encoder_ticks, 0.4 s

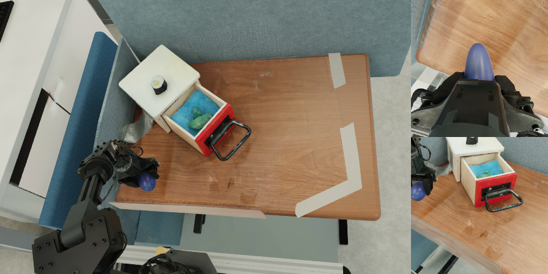R joints 31 2 38 -5 48 2, 217 114 60, -2 -2 -100, 52 -85 1, 38. Camera 15 -248 765, 38 30 -87, 17 -95 -25
2397,2070,2479,1994,2591,2071,38

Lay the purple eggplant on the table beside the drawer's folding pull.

2373,2041,2466,2008,2618,2057,24
